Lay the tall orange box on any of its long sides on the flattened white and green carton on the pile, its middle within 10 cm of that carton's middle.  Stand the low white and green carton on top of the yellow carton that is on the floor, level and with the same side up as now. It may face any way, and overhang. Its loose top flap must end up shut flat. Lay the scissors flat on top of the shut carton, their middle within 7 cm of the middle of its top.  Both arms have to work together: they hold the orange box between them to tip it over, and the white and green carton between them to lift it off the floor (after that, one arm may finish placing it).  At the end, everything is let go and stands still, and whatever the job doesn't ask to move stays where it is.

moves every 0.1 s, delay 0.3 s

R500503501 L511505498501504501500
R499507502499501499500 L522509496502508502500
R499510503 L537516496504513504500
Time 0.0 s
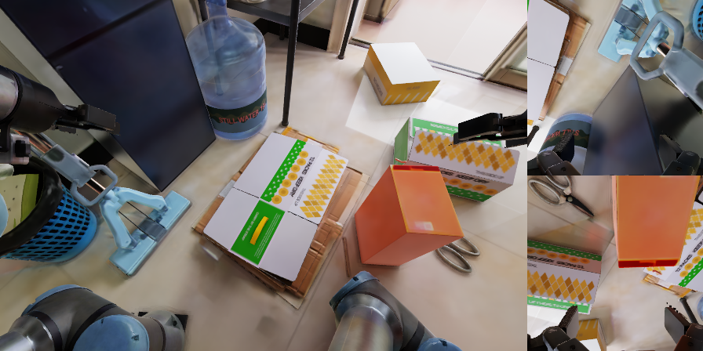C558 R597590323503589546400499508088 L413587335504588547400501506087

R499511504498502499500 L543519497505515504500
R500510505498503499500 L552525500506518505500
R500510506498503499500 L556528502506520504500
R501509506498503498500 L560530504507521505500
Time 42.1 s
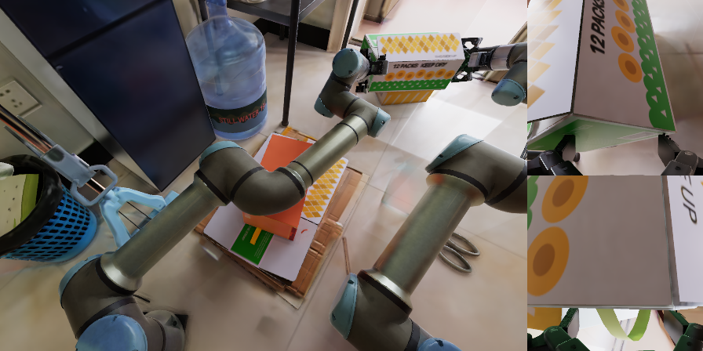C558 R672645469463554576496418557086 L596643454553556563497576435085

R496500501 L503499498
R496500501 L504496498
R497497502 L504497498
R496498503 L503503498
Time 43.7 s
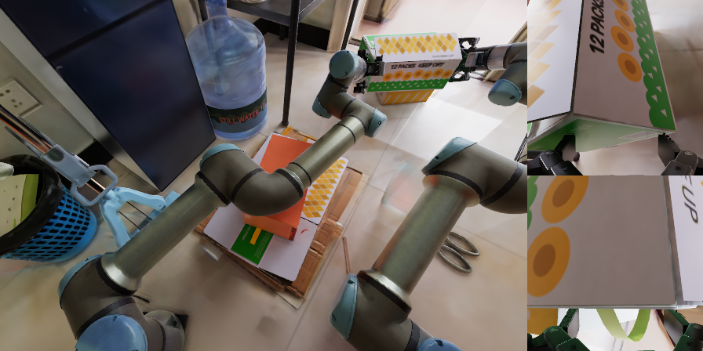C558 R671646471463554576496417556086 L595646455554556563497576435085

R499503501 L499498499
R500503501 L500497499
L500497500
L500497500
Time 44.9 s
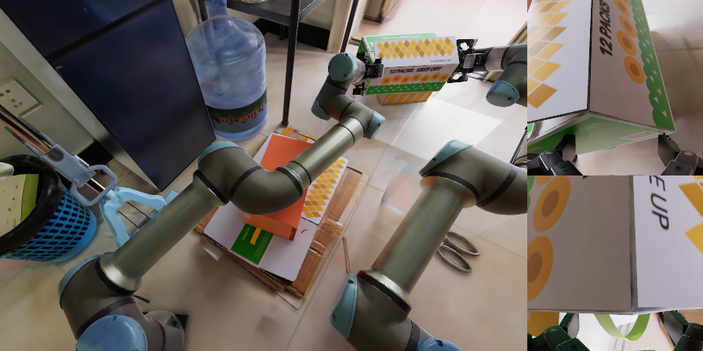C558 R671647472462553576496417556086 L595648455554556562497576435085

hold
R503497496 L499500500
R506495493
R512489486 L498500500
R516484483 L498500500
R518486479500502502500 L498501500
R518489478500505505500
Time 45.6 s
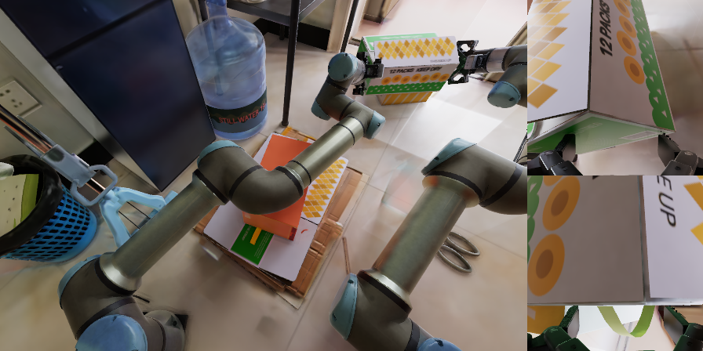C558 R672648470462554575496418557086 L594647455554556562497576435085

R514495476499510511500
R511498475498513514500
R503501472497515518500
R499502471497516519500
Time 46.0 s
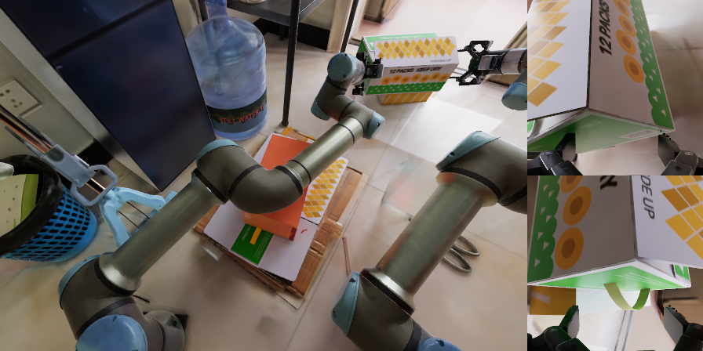C558 R678644463463552577502418557086 L594648455554556563497576435085

R490502469497518521500
R485502469497518521500
R477502470496518521500
R473502472496518520500
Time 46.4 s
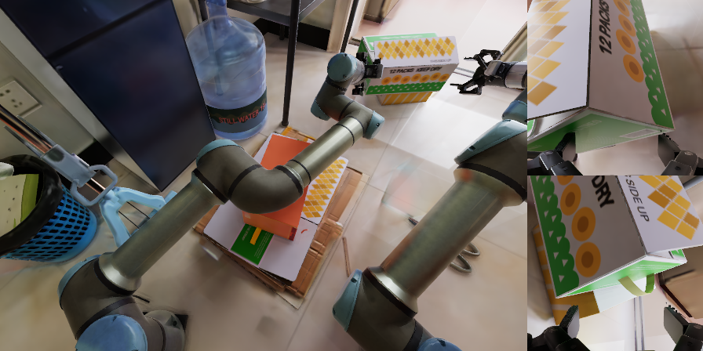C558 R679646453467547581531424557086 L594648455554556562497576435085

R467501475496518520500
R462501478496518520500
R457501483495518520500
R454501486495518520500
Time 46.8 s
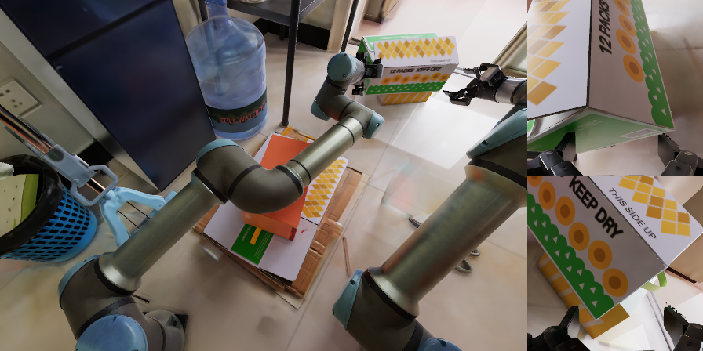C558 R670648442474544586562439550086 L594648455554556562497576435085

R452502491495517519500
R452502495495517518500
R454502500495515516500
R456501503496514515500
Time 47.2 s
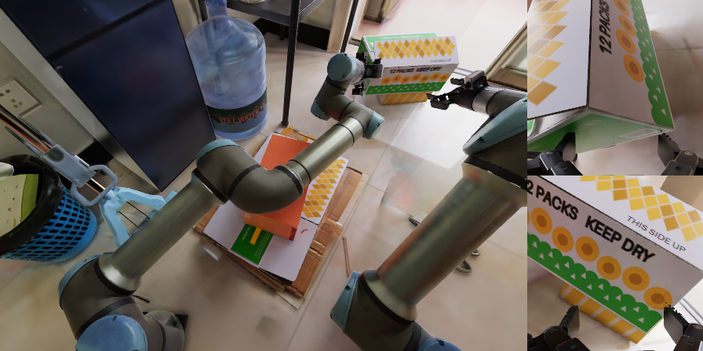C558 R654650436483544588585461536086 L594648455554556562497576435085

R460501507497512513500
R462501509497512512500
R469501511497511511500
R473501511497510510500
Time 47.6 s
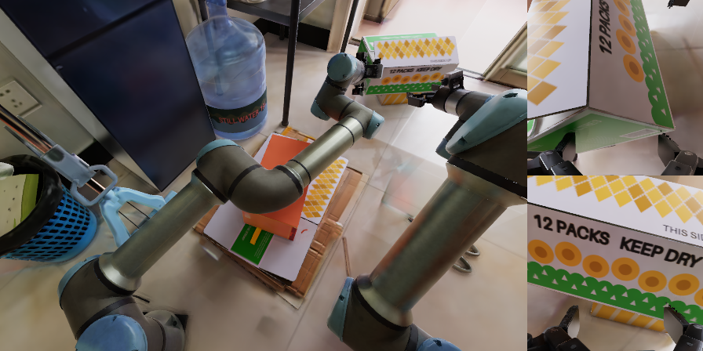C558 R638651436490547588596482520086 L594648455554556562497576435085

R482500513498507508500
R487499515498506506500
R494499511499503503500
R497500505
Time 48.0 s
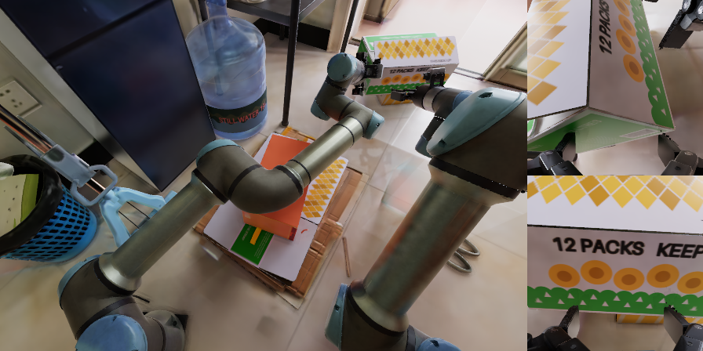C558 R625652440496550587600498506086 L594648455554556562497576435085

hold
hold
hold
hold
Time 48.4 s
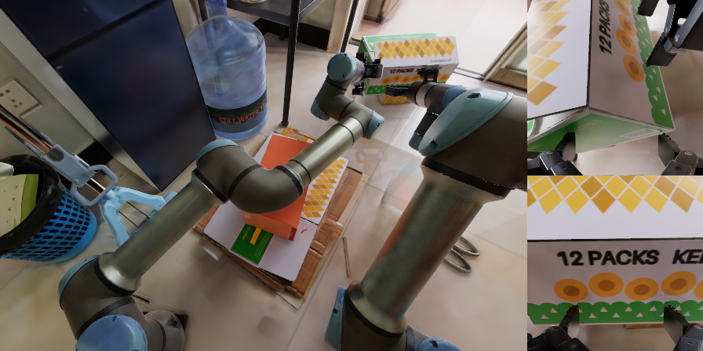C558 R624652443497551586600500504086 L594648455554556562497576435085

R502499503 L496499499
R503499507 L493498498
R503500508 L488492495
R502501507 L486487492499501500500
R501502506 L482476483496504498500
R501501506 L480469476494507497500
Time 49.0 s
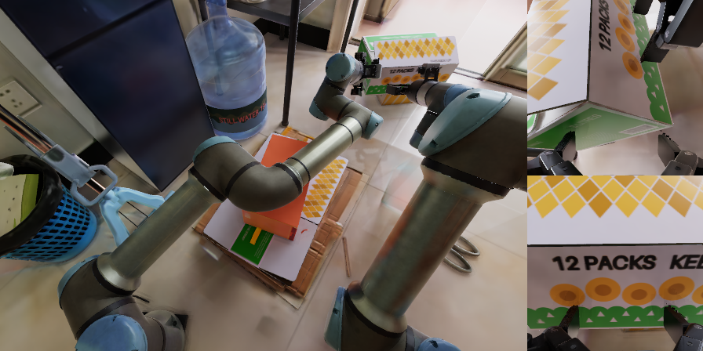C558 R625652444497550587600500503086 L592647454554556562497576435085

R501501505 L476462468492509496500
R501501505 L475461465492510497500
R501502505 L473460462493508498500
R500501505 L472461461495506498500
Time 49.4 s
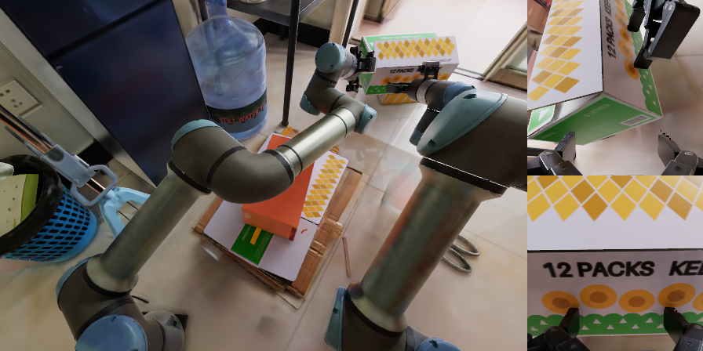C558 R626652447497550587600500503086 L586639447559558556495572431085

R500501505 L471462461498502499500
R501501505 L471462461500499500500
R501501505 L471462461503496501500
R501501505 L471462461505495502500
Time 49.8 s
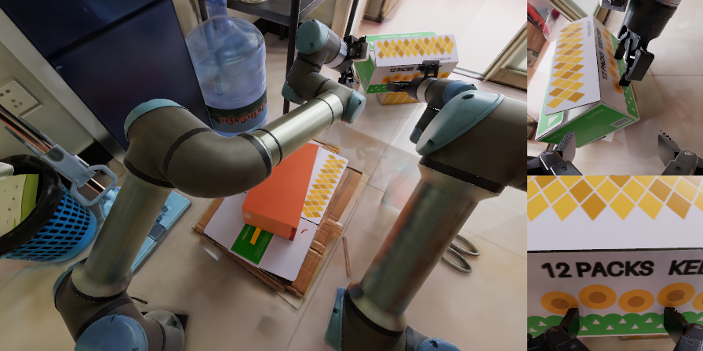C558 R626652448497550586600500503086 L576624434566560545490567426085

R500501503 L472464463506494502500
L474465465506493502500
L477469469506493502500
L479472472506494502500
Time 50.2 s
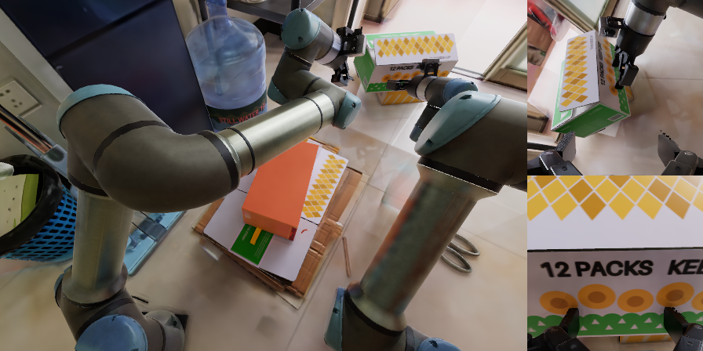C558 R627652450497550587600500504086 L565610419563559551492569428085

L483477477504495502500
L485480480503496501500
L492489489
L497496495
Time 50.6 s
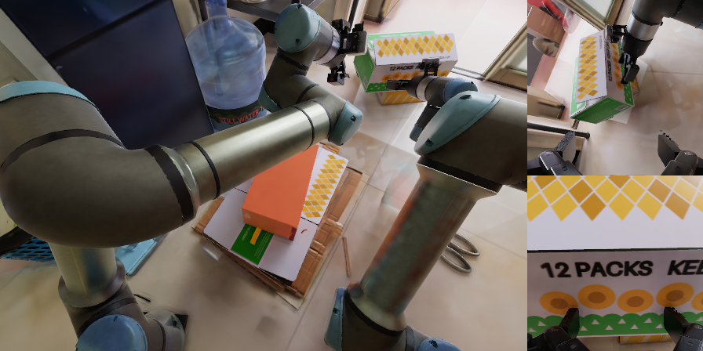C558 R627652450497550586600500503086 L556599408557557560496574433085

hold
hold
hold
hold
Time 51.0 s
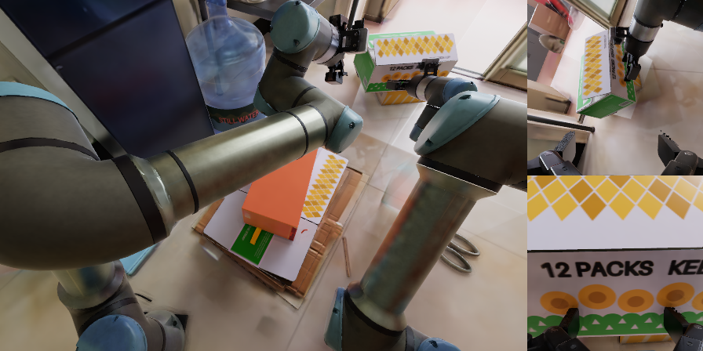C558 R626652450497550586600500503086 L553595404555556562497576435085

R500500502
R501500504
R502500506
R503499508
R503499508
R503499509
R503499508
R503499509
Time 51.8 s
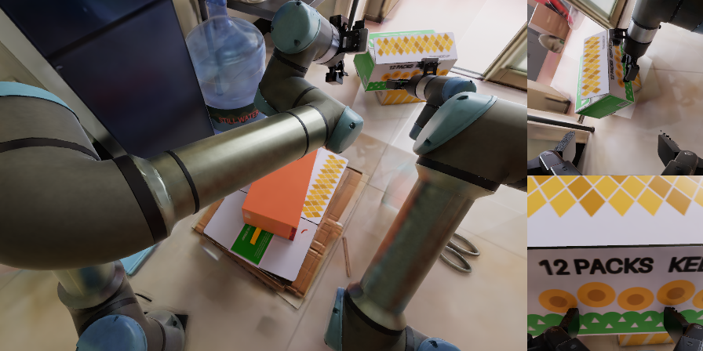C558 R627653452497550586600500504086 L553595404555556562497576435085

R503498507
R503498507
R502498504
R501499503
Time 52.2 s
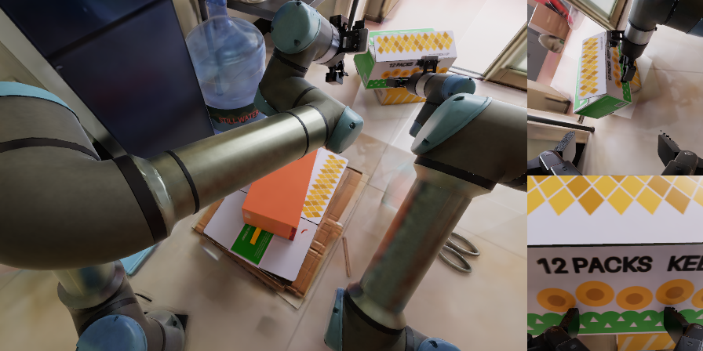C558 R628653455497550586600500504086 L553595404555556562497576435085

hold
hold
hold
hold
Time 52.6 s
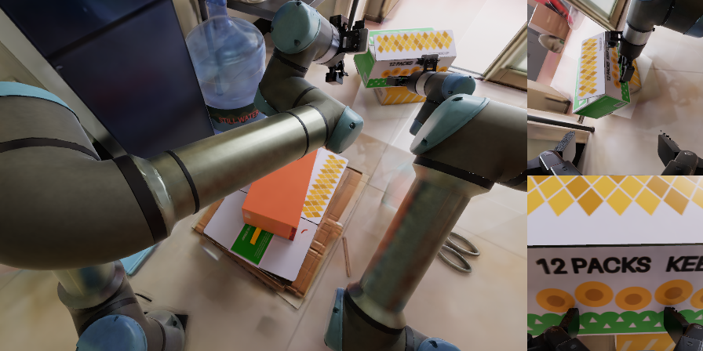C558 R628652457497550586600500503086 L553595404555556562497576435085

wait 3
R500497495
R501494490
R503483486
R505474486
R509465485499499500481
R512462484498499501481
R517456489494498503460
R519455495491496505465
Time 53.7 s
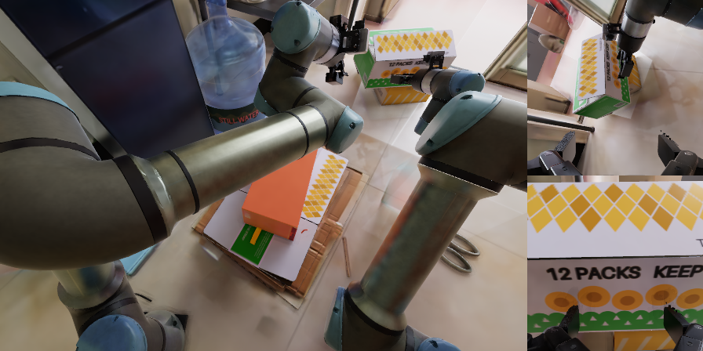C558 R630646452497551586600500504086 L553595404555556562497576435085

R519455509489495505460
R517458519489495505460
R513465531490497502464
R510473536491499501476
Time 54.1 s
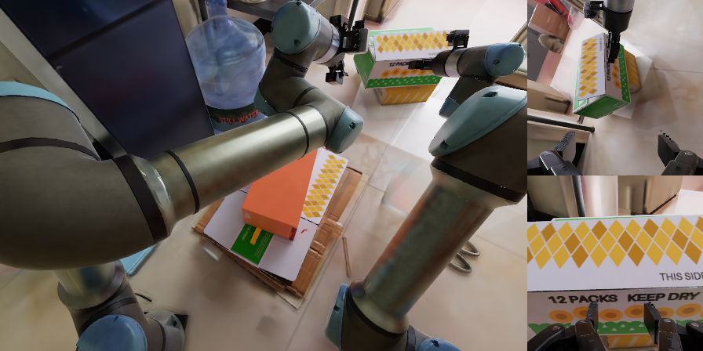C558 R636632449491558581600505507044 L553595404555556562497576435085

R507481539494501497490
R506484539496502496500
R505490538499503494500
R505493537500505493500
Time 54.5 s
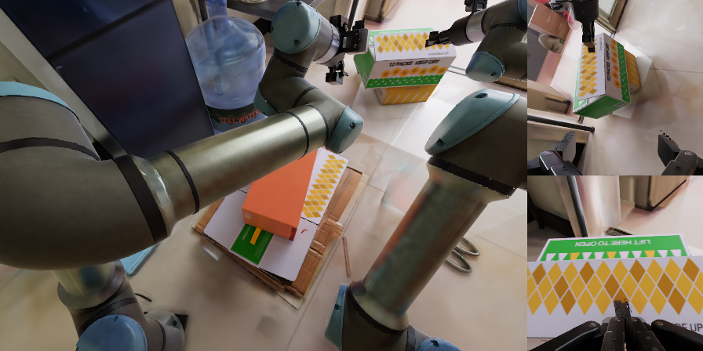C558 R640619461487567573599509509000 L553595404555556562497576435085

R503506525500504495500
R501516514500502498500
R500523504
R500524502
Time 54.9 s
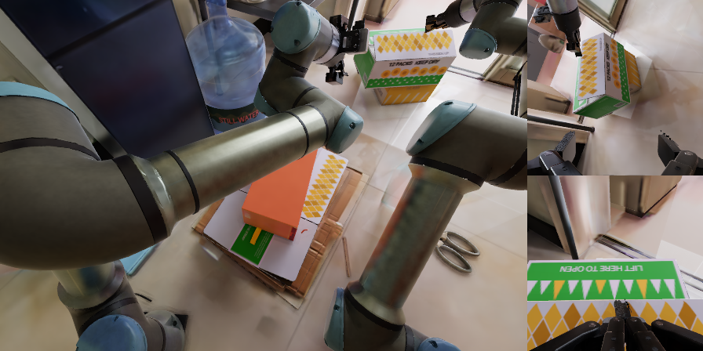C558 R642615476497569573600500504000 L553595404555556562497576435085

R500522500
R500519500
R500516500
R500515500
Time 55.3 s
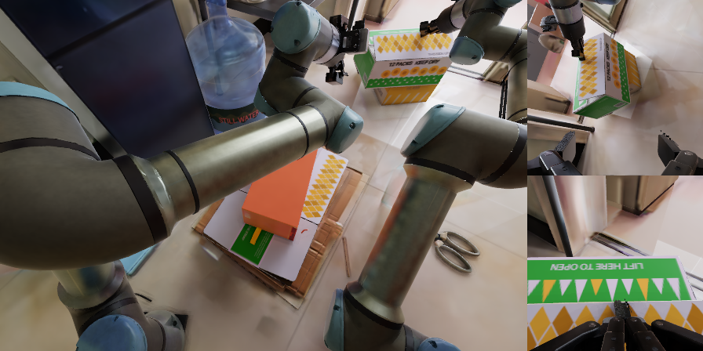C558 R642623477497568573600500504000 L553595404555556562497576435085

R500513500
R500512500
R500508499
R500505499
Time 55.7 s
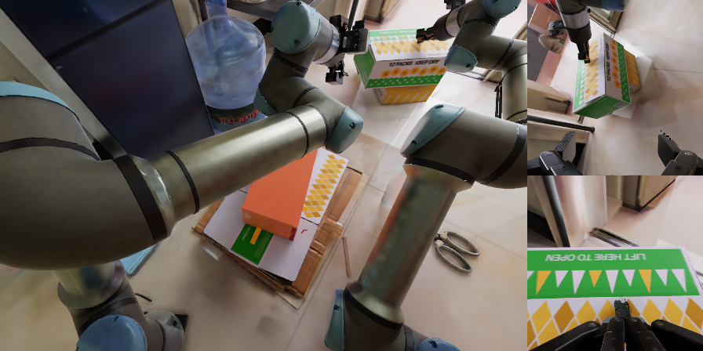C558 R643628477497568573600500504000 L553595404555556562497576435085

hold
hold
hold
R500490497
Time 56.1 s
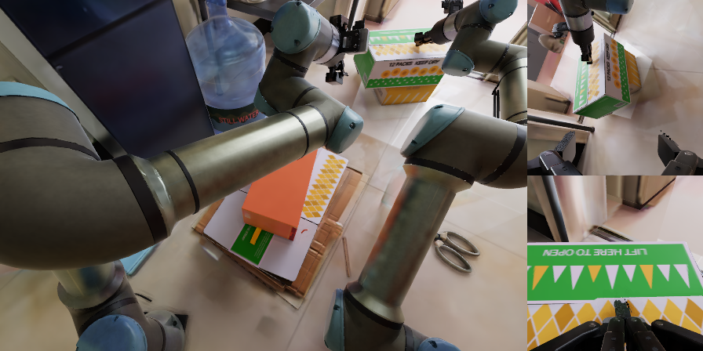C558 R643630477497568573600500504001 L553595404555556562497576435085

R500480494
R500473482496499499500
R500472471494497499500
R499483453488495498500
R498492443485493499500
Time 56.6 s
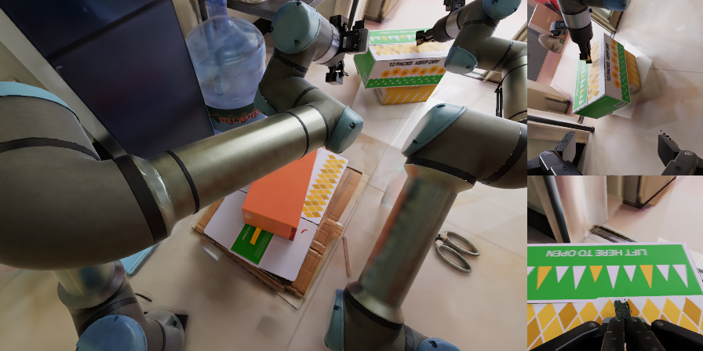C558 R642627475497569572600501504001 L553595404555556562497576435085

R497503435482492498500
R496510434483491498500
R495517433483491497514
R495519433484491497505
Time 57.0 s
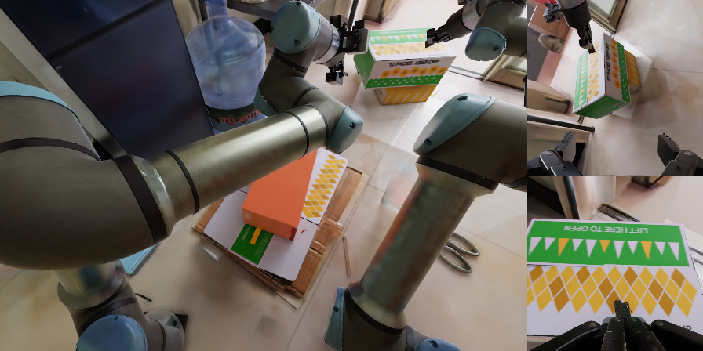C558 R642622458493580560599501511001 L553595404555556562497576435085

R494522434485491496510
R494524435486490496500
R494525435486490495513
R494524435486490495508
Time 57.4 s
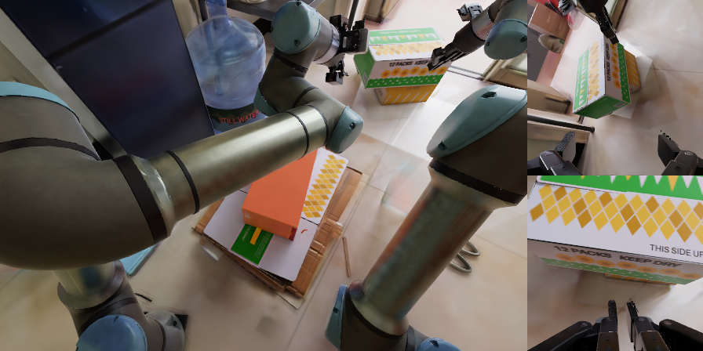C558 R640629433490591540598501522010 L553595404555556562497576435085

R494523434487491494516
R493524434487491494509
R494523434488491493515
R493522434488490493507
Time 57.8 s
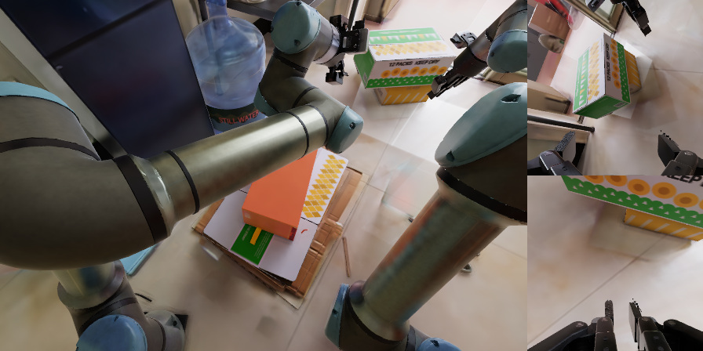C558 R637640406492598519594501535020 L553595404555556562497576435085

R494520434488491492514
R494520434488491492508
R494519434488492492514
R493518434489491492507
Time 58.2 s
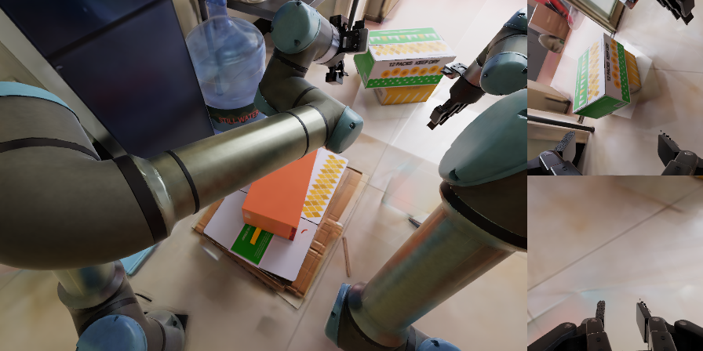C558 R634648384498600504589500545035 L553595404555556562497576435085

R494517433489492492512
R494517433489491492505
R494516433489492492509
R494515433489492491500
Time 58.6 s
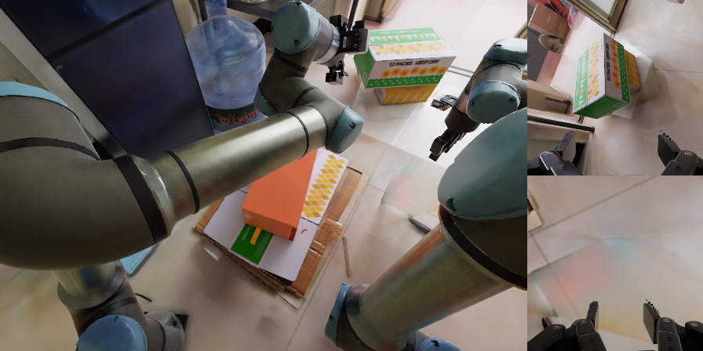C558 R632655359509599489584499555050 L553595404555556562497576435085

R495514437490492491507
R495514441490492491500
R496513449491493492500
R496513454491494493500
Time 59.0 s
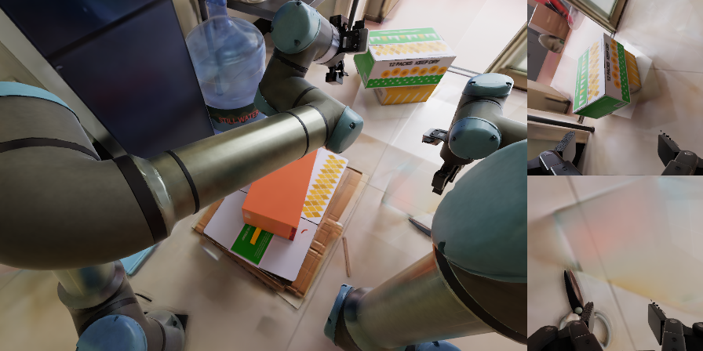C558 R629662334521595476577499563059 L553595404555556562497576435085

R498514465493496495500
R498516473495497496500
R500511486498498497500
R500504495
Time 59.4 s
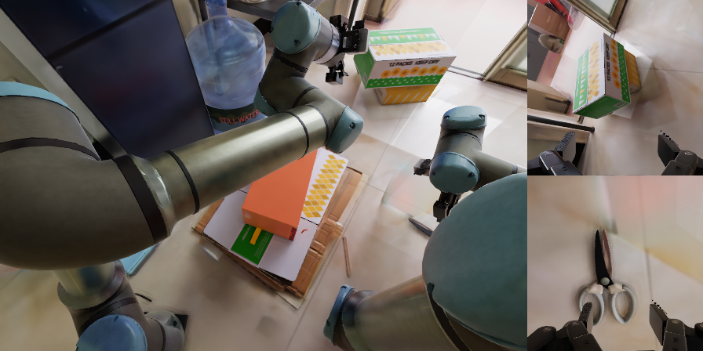C558 R628667315532589467572500570062 L553595404555556562497576435085

hold
hold
hold
hold
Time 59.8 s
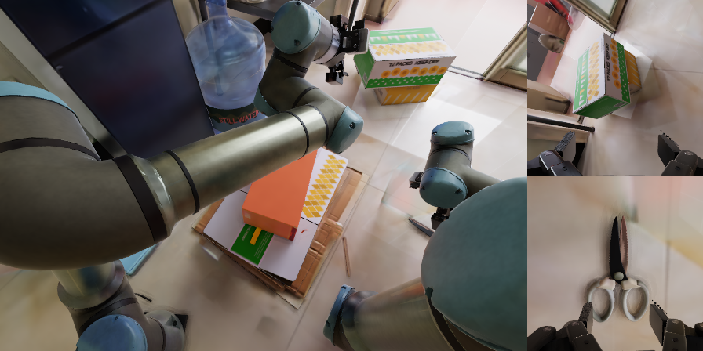C558 R627671310535587465570500572062 L553595404555556562497576435085

hold
R501509500
R502520500
R501527498
R501526498
R500523498
R500522498
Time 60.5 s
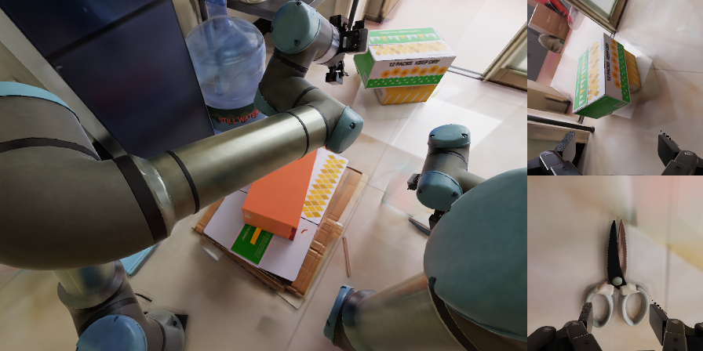C558 R628674310536587466570499572062 L553595404555556562497576435085

R499518498499499501495
R499517498499499501495
R500514499500500500494
R500513499
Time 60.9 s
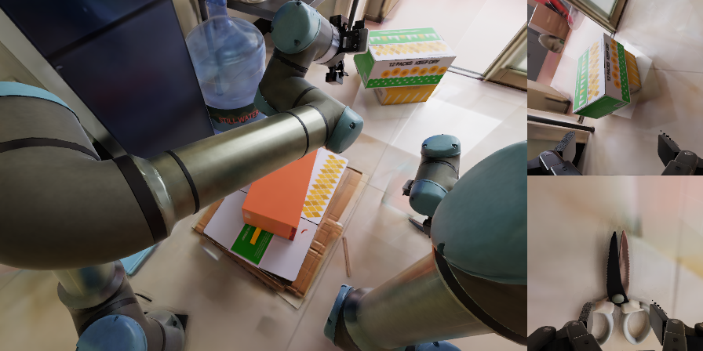C558 R628682310536587466570500572061 L553595404555556562497576435085

R500509499
R499508498
R499504498
R499503498
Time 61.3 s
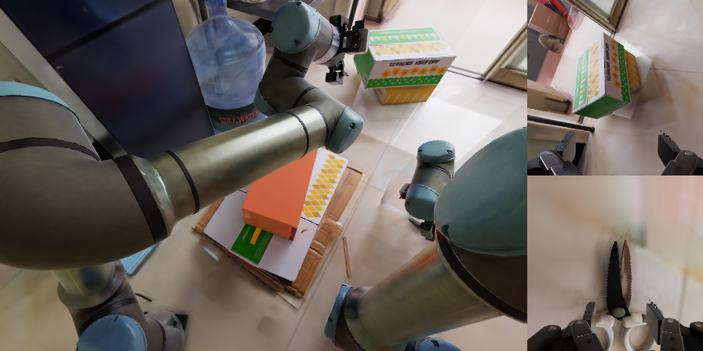C558 R628687310536587466570499572055 L553595404555556562497576435085

R500501499499500501460
R500501499499500501460
R500501499499500501460
R499501500500500500462
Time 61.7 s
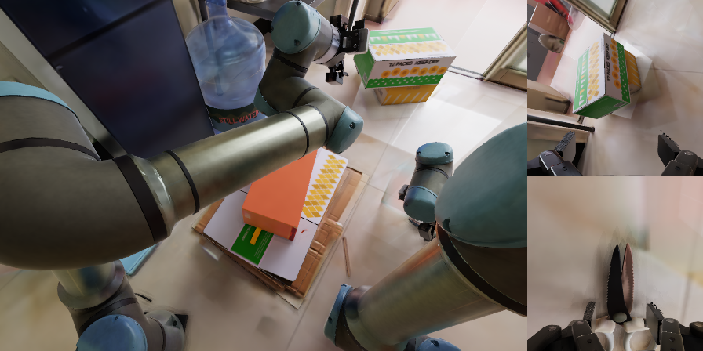C558 R628688310536587466570500572054 L553595404555556562497576435085

R499501500500500500474
R499501500500500500474
R500501499500500500475
hold
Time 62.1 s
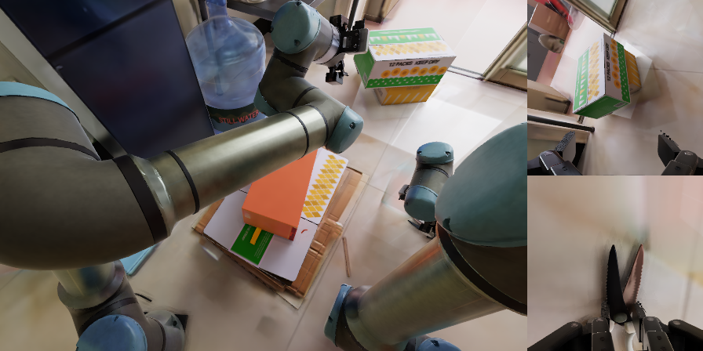C558 R628688310536587466570500572026 L553595404555556562497576435085

hold
hold
hold
hold
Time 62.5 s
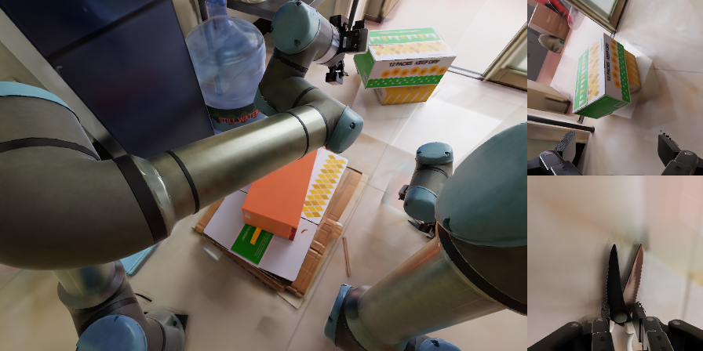C558 R628688310536587466570500572026 L553595404555556562497576435085

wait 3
R499495499
R499490499
R500480500
R501473502
R501465502
R501462501
